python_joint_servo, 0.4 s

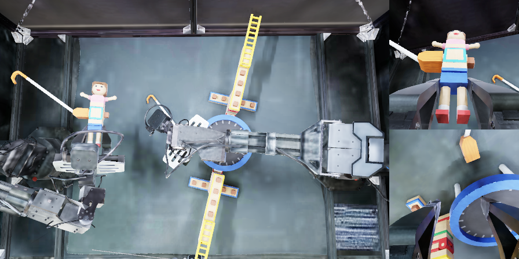R joints -6 29 -19 1 83 32, 38 9 98, -2 -8 -100, 79 -61 3, 48. L joints -26 -10 36 51 104 -114, 71 244 222, 89 10 -44, 0 -97 -24, 30. Camera 0 -7 853, 11 1 -99, 0 -100 -1
right.servo_j([-0.101, 0.499, -0.326, 0.014, 1.445, 0.565])
right.gripper.move(0.048)
left.servo_j([-0.457, -0.177, 0.621, 0.882, 1.822, -1.985])
left.gripper.move(0.030)

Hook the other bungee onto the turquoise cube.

right.servo_j([-0.160, 0.572, -0.391, 0.020, 1.423, 0.270])
right.gripper.move(0.050)
left.gripper.move(0.000)
